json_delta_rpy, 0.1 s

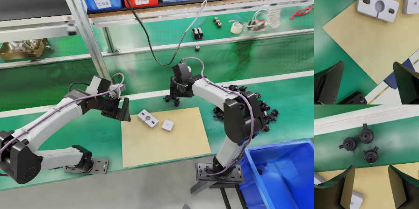R 372 -122 108, 60 9 -80, 5 -100 -7, 59. L 203 152 140, 32 -48 -82, -39 -85 35, 86. Camera -182 -41 840, 55 4 -83, 5 -100 -1

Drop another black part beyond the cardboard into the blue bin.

{"right": {"position": {"x": 0.4, "y": 0.2, "z": -0.1}, "rotation": {"roll": 0.0, "pitch": 0.1, "yaw": 0.0}, "grip": 0.68}, "left": {"grip": 1.00}}
